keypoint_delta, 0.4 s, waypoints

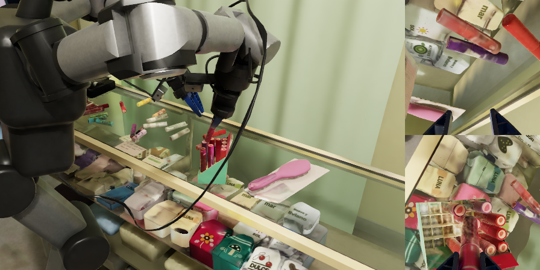R 30 464 916, -26 89 38, 17 -35 92, 16. L -9 523 1116, 52 84 -16, 20 6 98, 29. Camera 648, 0 48 88, 100 1 0

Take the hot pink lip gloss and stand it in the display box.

R497536496512502494506517465 L529522502454516551494516542
